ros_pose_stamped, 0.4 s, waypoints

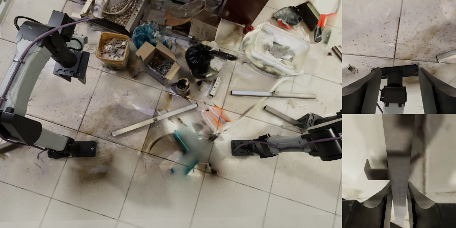R 105 -616 18, -1 0 -100, -88 47 1, 20. L 261 330 180, 1 0 -100, -19 -98 0, 53. Camera -1 4 923, 17 -4 -99, -1 -100 4
right_pose: {position: {x: 0.1045, y: -0.6161, z: 0.0185}, orientation: {x: 0.513, y: -0.858, z: -0.003, w: 0.002}}
right_gripper: {position: 0.0200}
left_pose: {position: {x: 0.2615, y: 0.3300, z: 0.1800}, orientation: {x: -0.996, y: 0.094, z: -0.005, w: 0.001}}
left_gripper: {position: 0.0526}

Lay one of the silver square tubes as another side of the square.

right_pose: {position: {x: 0.1205, y: -0.5290, z: 0.1214}, orientation: {x: 0.613, y: -0.790, z: -0.014, w: 0.001}}
right_gripper: {position: 0.0000}
left_pose: {position: {x: 0.2617, y: 0.3299, z: 0.1801}, orientation: {x: -0.996, y: 0.093, z: -0.006, w: 0.001}}
left_gripper: {position: 0.0536}
